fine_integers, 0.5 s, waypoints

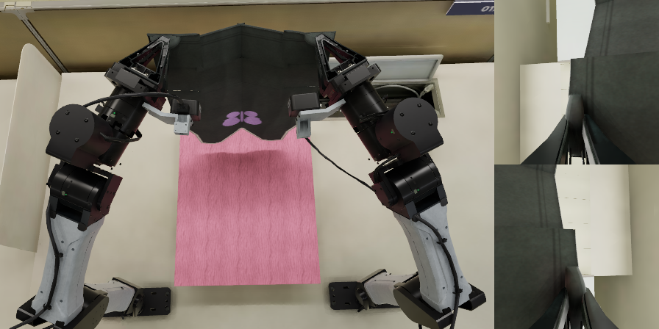R 367 -116 610, 86 49 16, -19 2 98, 11. L 368 124 613, 85 -50 16, 20 1 -98, 12. Camera 9 8 1126, 31 -1 -95, -3 -100 0
36670,-11620,60954,7374,14493,15964,1149,36801,12443,61290,-7281,14534,-16118,1157

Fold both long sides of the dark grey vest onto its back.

36664,-11624,60960,7426,14515,15925,0,36799,12444,61292,-7292,14619,-16153,0
